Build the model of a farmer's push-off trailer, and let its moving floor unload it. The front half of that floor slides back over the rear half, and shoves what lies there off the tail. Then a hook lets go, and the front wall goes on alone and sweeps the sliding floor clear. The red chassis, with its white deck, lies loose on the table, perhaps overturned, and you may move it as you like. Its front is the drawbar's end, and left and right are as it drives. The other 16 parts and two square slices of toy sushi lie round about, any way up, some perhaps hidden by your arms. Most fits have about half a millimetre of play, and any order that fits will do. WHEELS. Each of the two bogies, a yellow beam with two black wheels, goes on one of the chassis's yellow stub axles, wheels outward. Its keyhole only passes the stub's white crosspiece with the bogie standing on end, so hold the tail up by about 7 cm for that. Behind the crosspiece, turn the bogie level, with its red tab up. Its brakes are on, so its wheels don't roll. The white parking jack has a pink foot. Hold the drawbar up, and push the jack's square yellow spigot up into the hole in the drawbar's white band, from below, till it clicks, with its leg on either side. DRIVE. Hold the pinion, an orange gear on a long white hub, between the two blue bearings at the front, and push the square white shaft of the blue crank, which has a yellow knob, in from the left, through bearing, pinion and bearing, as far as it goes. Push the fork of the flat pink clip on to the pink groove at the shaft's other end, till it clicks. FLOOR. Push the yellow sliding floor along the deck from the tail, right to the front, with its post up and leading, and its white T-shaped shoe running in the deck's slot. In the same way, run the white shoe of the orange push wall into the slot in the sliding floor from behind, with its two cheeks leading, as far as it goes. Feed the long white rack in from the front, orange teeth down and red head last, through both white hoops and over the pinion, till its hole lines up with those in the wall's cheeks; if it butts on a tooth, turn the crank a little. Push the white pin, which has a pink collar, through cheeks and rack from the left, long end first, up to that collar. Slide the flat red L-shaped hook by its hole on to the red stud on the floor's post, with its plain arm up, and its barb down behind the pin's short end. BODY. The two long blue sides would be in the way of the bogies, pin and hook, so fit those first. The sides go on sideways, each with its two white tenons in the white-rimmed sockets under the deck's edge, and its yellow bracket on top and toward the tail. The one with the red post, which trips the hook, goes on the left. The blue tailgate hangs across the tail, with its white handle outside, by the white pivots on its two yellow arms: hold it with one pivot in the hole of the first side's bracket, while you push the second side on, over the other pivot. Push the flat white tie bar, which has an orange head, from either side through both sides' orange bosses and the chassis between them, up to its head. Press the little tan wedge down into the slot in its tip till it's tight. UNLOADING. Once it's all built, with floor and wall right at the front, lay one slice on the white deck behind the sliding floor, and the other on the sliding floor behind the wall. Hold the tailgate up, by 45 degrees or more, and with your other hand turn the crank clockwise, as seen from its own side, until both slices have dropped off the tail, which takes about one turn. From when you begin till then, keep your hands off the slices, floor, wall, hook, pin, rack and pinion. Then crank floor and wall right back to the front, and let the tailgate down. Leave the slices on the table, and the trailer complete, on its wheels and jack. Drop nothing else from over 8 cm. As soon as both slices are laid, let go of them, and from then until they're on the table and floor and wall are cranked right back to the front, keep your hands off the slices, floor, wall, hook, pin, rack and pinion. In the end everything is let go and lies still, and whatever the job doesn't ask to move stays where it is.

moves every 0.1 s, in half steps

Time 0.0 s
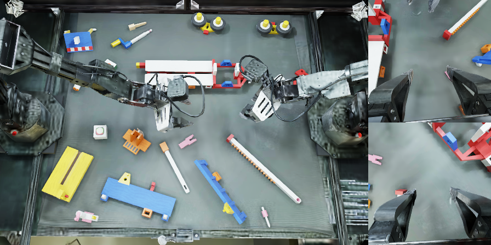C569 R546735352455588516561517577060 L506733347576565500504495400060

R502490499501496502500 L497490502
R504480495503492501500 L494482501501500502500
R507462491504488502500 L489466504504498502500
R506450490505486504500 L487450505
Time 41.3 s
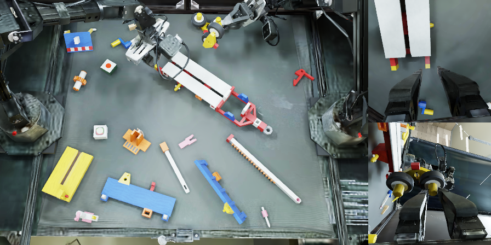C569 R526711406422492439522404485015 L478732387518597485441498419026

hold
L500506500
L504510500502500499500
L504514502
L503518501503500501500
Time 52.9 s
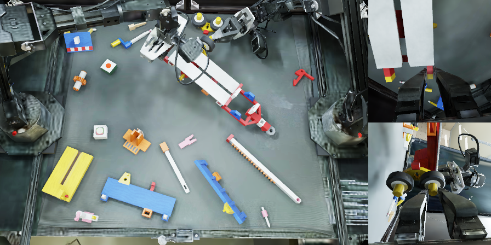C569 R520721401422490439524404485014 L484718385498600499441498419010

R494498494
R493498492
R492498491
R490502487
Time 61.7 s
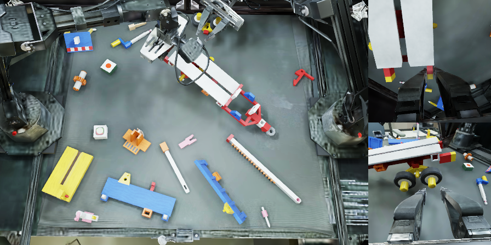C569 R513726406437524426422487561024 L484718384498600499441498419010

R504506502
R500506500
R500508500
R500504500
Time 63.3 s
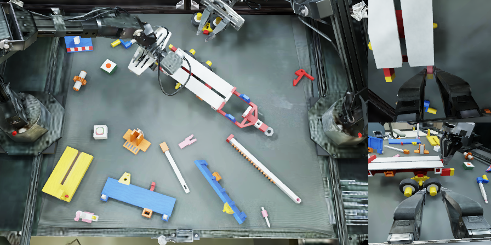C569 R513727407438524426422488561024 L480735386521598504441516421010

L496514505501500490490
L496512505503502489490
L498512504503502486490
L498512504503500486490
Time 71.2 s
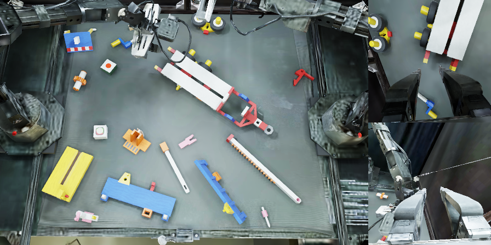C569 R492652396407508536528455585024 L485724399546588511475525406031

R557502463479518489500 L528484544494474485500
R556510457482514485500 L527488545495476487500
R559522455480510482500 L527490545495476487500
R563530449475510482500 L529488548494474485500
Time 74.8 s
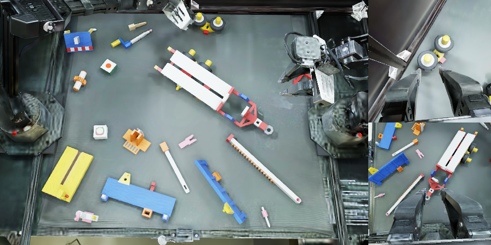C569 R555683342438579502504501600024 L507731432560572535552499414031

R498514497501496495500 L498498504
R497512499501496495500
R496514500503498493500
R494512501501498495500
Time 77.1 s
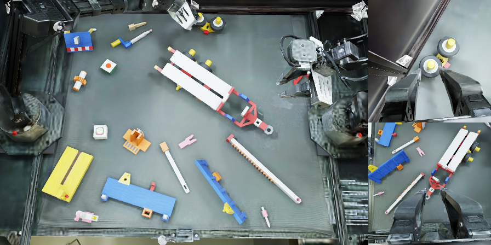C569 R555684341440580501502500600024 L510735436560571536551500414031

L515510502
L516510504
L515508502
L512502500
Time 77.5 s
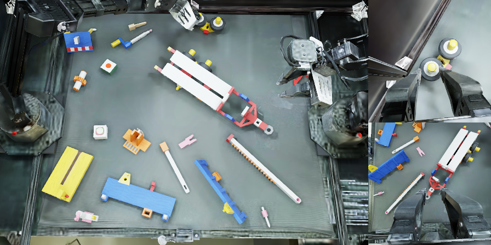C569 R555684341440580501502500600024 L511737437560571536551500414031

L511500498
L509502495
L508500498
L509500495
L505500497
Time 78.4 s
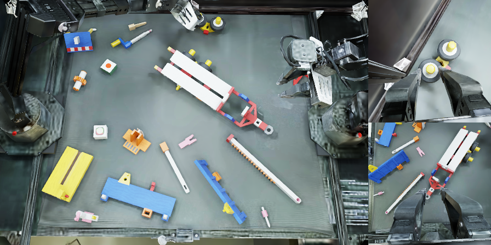C569 R555684341440580501502500600024 L513737436560571536552500414031

hold
hold
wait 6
L499500503500500500468
L500500500500500500468
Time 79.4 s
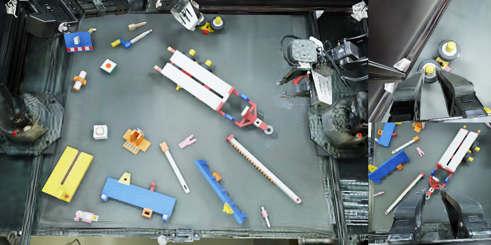C569 R555684341440580501502500600024 L513737436560571536552500414017

L500502500498500501482
L500500500500500500484
L500500500500500500484
L500500500500500500484
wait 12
L500490500
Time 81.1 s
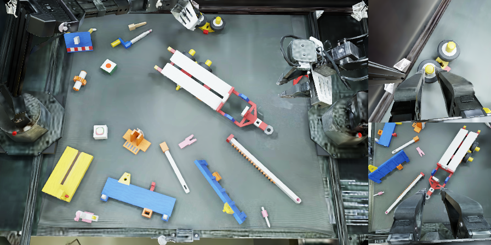C569 R555684341440580501502500600024 L513737436560571536552500414016

L500476500
L501462497
L500444500
L497424490508508502490
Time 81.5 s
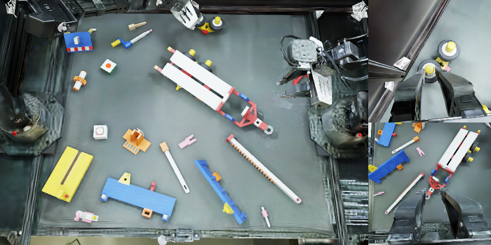C569 R555684341440580501502500600024 L512735436559573535551500414016

L495408480515512502490
L488406461525522506490
L483418440529530510490
L478434432532534514490
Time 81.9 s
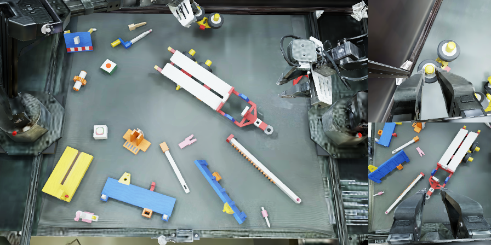C569 R555684341440580501502500600024 L510722430560571537539514409016

L474442429531532517490
L473446432533532516490
L472448433533532516490
L472454433533532516490
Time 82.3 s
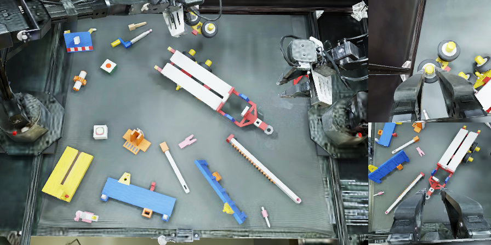C569 R555684341440580501502500600024 L506714419560570538519534408016

L472458433534532517490
L472464433534532517490
L472466433534534517490
L470472434532534518490
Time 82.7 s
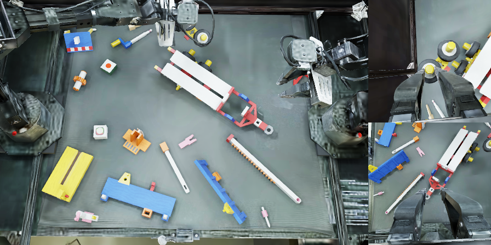C569 R555684341440580501502500600024 L503707407562568540497552415016

L471476436531532517490
L471478436531532517490
L470484434532532518490
L470486434532532518490
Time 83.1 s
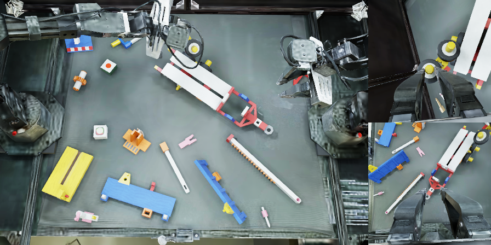C569 R555684341440580501502500600024 L499703398563567540479564426016

L470490434532532518490
L468494435532532518490
L468498435533532520490
R495504508502502499500 L470500434533532520490
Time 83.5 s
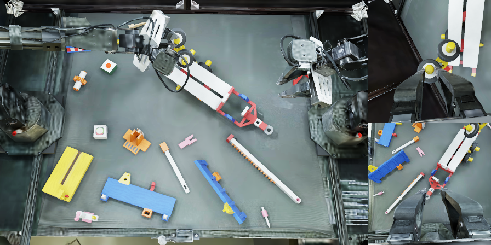C569 R555684341440580501502500600024 L495700385564565540457574449016

R487508513502504496500 L469504437531530521490
R474514523502508496500 L471508436530532519490
R466516532503512493500 L468512438533530520490
R457518542503514493500 L469516440533530520490
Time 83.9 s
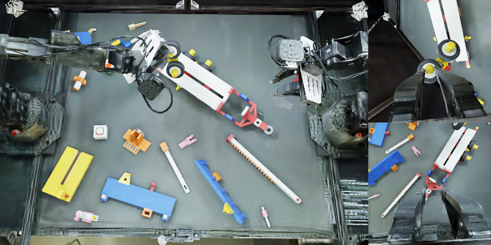C569 R551688345444583504506499600024 L491699374566564540442577473016

R448516545503516493500 L469518437533532520490
R442516551504518495500 L470522441530530519490
R438516553504520495500 L472522445530528519490
R453510542504516495500 L477520462523520514490
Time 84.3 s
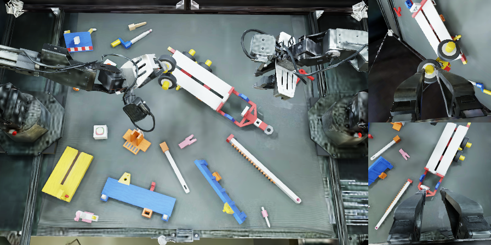C569 R543693352449586510514497599024 L487700365567563539433574495016

R451510543504514495500 L479520466520518514490
R445512549504516495500 L478522467523520514490
R443512553504518495500 L477524465523520514490
R441514554504520495500 L478526459523520514490
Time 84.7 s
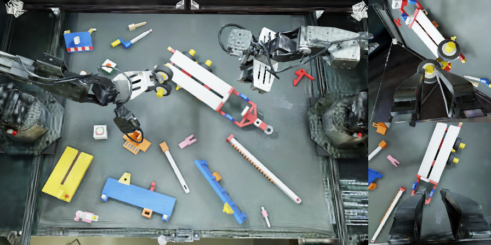C569 R534699360457589517524493597024 L484702357568563538429569514016

R440512555506518494500 L477528462523520514490
R436514557506518494500 L477528462524520516490
R456504543506514499500 L481522476517514513490
R456504543505514497500 L481524476516514511490
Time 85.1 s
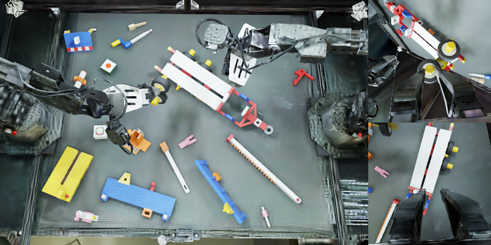C569 R525704368464590522532490594024 L482704350568563537427562528016

R447506548505516497500 L480530475522516513490
R440512555506518494500 L478532464524520513490
R457502542504514500500 L483528475519514512490
R460502542505514497500 L484530481516512511490
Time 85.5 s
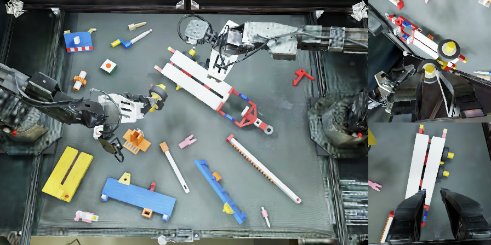C569 R517709374470592527538486591024 L480706345570562536428557540016

R449502547505516497500 L485534486517512513490
R441508556506520494500 L483538480520514514490
R457498542506514499500 L485532483514510512490
R458498543506514499500 L488526496510504508490
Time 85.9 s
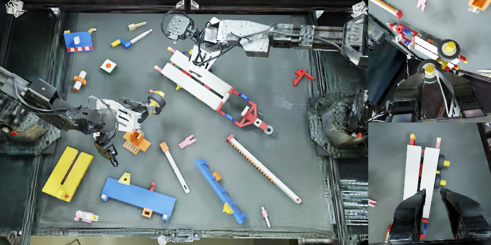C569 R509714381478593531545482587024 L479708341570562535429552549016

R450498549506516499500 L491522505507500508490
R441504556506520494500 L492520507506500506490
R460494542506514499500 L492520507506500506490
R460492542506514499500 L493520509506500506490
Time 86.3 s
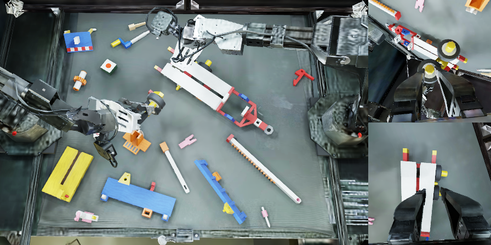C569 R501719388486593534551477583024 L478709341569563536429550549016

R455494546506514499500 L494514506505500504490
R454496548506516499500 L497510502
R466496544505514501500 L498504504
R472494535504510502500 L499502503
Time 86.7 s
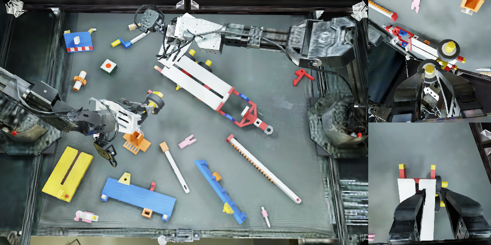C569 R495724394492593536555474579024 L478711342568563537428548550016

R478492529504508502500
R483486526505508504500
R488480519506506506500
R493478516504504507500
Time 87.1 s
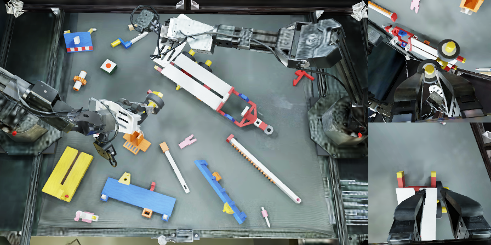C569 R493728396495593536556473578024 L478711342568563537428548550016

R495478515504502507500
R495480515504502507500
R497482514504502507500
R498484513504504507500
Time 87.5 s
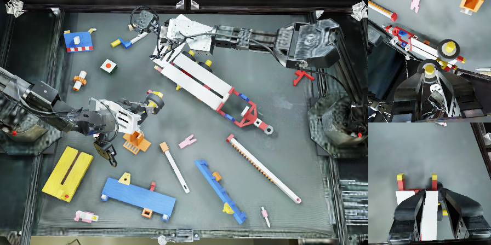C569 R492729397494593537556473578024 L478711342568563537428548550016

R500486512503504505500
R502484511503504505500
R503480512
R502474511503502505500
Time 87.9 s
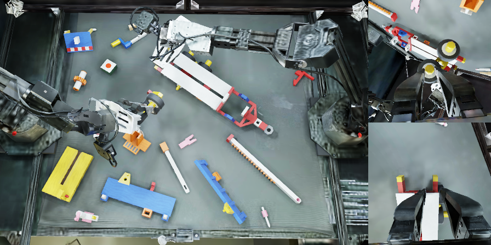C569 R491730397493593537557473578024 L478711342568563537428548550016

R504474511
R503476510
R502474508
R502474511
R500474504
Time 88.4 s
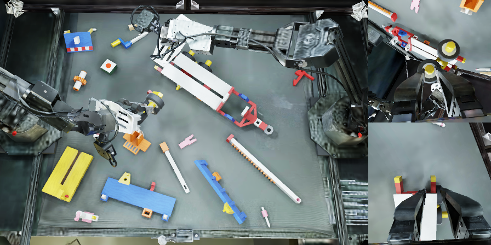C569 R492730398493592538557473577024 L478711342568563537428548550016

R501478502
R497482499
R500492500
hold
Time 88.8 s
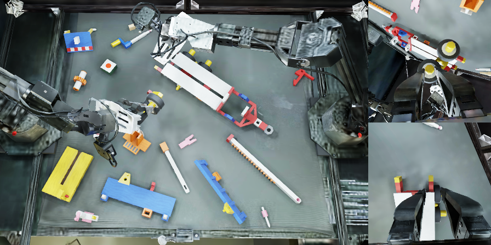C569 R492727398492592538558473577024 L478711342568563537428548550016

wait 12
R498504501
R496510505
R494510506
R494516506502500499500
R494520510
R493524509
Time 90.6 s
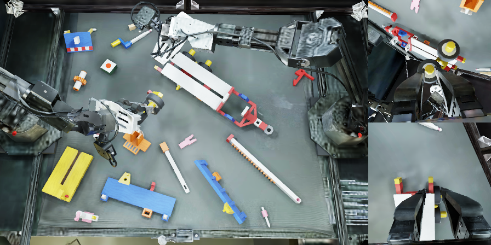C569 R491727399492592539558473577024 L478711342568563537428548550016

R493526509
R494528510
R494524510
R496526512
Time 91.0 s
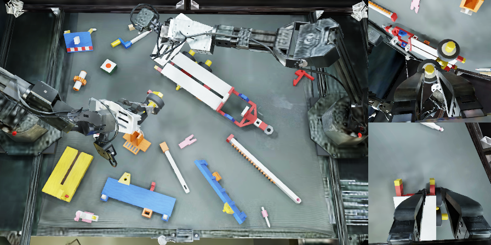C569 R491729399492592539558473577024 L478711342568563537428548550016

R497528514
R497528514
R498528513
R498526515
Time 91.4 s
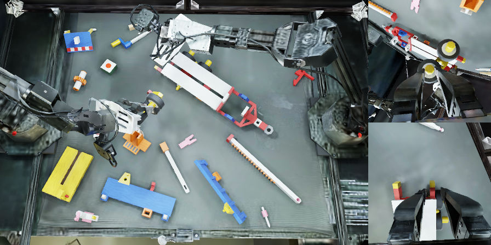C569 R490732400491592539558473577024 L478711342568563537428548550016

R497528511
R500524512
R498518508
R498516508
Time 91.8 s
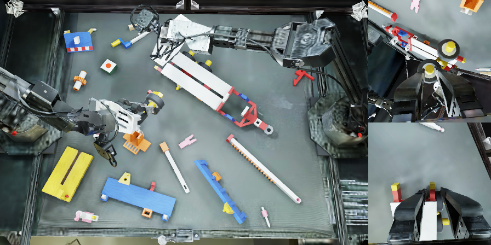C569 R490733401491592539558473577024 L478711342568563537428548550016

R500518507
R500516507
R500510507
R498504504
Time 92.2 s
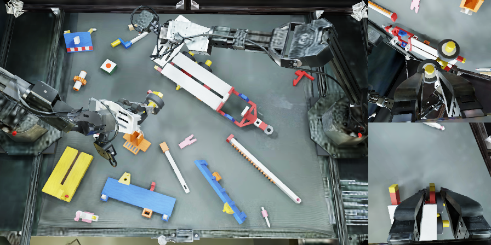C569 R491735402493592539558472577024 L478711342568563537428548550016

hold
hold
hold
R501500502502502499476
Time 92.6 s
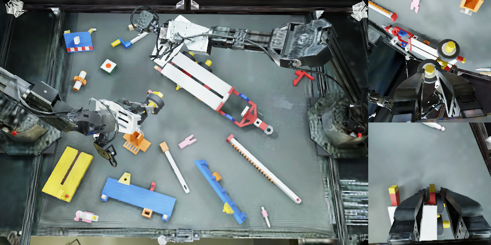C569 R490735402493592539558472576018 L478711342568563537428548550016

R500500500500500500476
R501500497500500500488
R502500499500500500491
R499498498500500500491
R499498498500500500491
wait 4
R503482498499498510491
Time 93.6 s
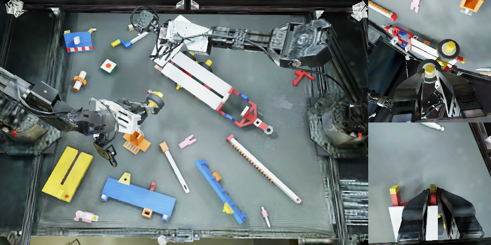C569 R490735402492592539559472576010 L478711342568563537428548550016

R505462497495498519491
R512444497492498526491
R515430498492498530491
R518424499493496532491
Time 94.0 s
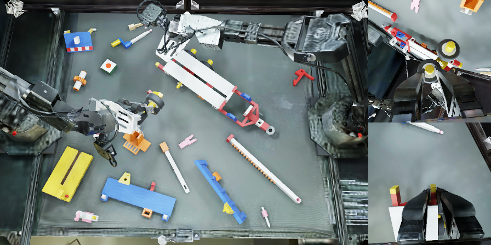C569 R492729401480592535560484578010 L478711342568563537428548550016

R520426498493496532491
R521430499493496532491
R523434500493496532491
R517452501497498523491
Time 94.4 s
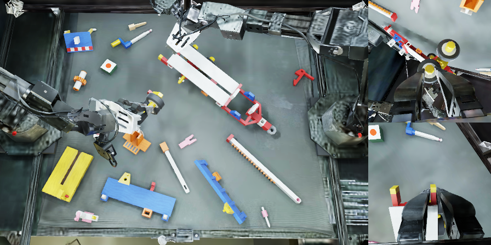C569 R495720401465589530560497580010 L478711342568563537428548550016

R511470503500500512491
R504482500
R503484498
R503484501
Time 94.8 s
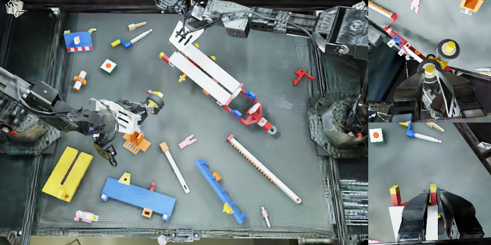C569 R495719401463588530561499580010 L478711342568563537428548550016

R502484499
R503486501
R501490502
R500496500
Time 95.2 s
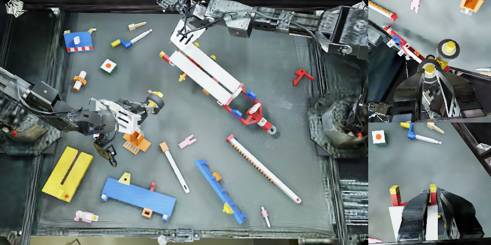C569 R496718401461587530560499580010 L478711342568563537428548550016

R499496503
hold
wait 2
L506504506
L510508513
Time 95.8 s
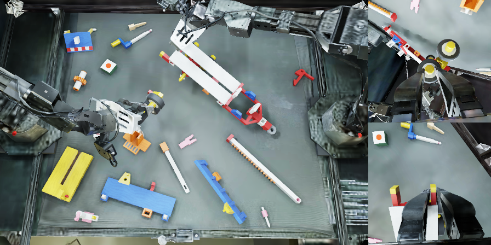C569 R496717401461587530560499580010 L478711342568563537428548551016

L516514523
L521516527
L525524534
L528524535
